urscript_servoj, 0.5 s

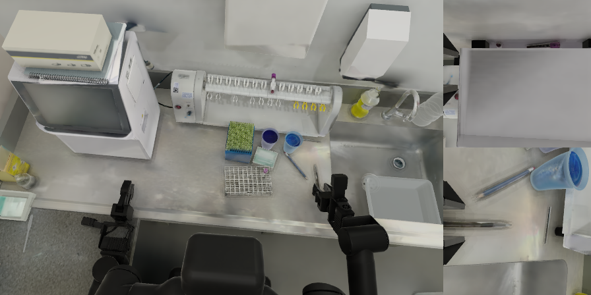R joints 14 -34 -15 -127 -44 67 -5, 432 -350 35, 70 10 -70, 14 -99 0, 32. L joints 45 22 11 -120 114 -2 -14, 360 364 71, 100 0 -1, 1 -1 100, 32. Camera 62 6 1159, 41 3 -91, 9 -100 1
servoj([0.2508, -0.5849, -0.2703, -2.2104, -0.7594, 1.1631, -0.0802]) # right
rq_move(179) # right
servoj([0.7819, 0.3910, 0.1961, -2.0880, 1.9821, -0.0262, -0.2395]) # left
rq_move(180) # left

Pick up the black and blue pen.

servoj([0.2534, -0.5865, -0.2682, -2.2076, -0.7603, 1.1592, -0.0812]) # right
rq_move(184) # right
servoj([0.7318, 0.4002, 0.2116, -2.0082, 2.1781, 0.0680, -0.2673]) # left
rq_move(183) # left
